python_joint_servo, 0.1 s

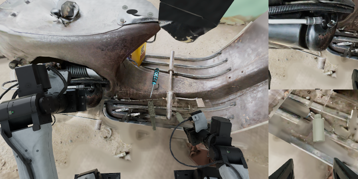R joints -8 41 25 -38 -17 -21, 216 -208 348, 59 22 -77, 33 -94 -2, 49. L joints 14 76 99 -83 6 10, 275 278 571, 50 2 -86, 3 -100 0, 98. Camera 37 52 1068, 48 -1 -88, -4 -100 -1
right.servo_j([-0.133, 0.713, 0.439, -0.669, -0.303, -0.362])
right.gripper.move(0.049)
left.servo_j([0.242, 1.324, 1.721, -1.449, 0.105, 0.180])
left.gripper.move(0.098)

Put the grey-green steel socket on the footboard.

finish()
